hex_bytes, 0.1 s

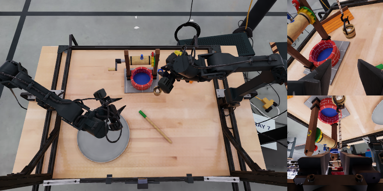R 86 654 364, -63 65 42, -55 0 -84, 22. L -84 733 248, 68 44 59, 44 40 -81, 33. Camera 933, 2 93 36, 100 -2 0

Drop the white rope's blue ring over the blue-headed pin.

7D27F782C82180381BFFF800800800800800800943
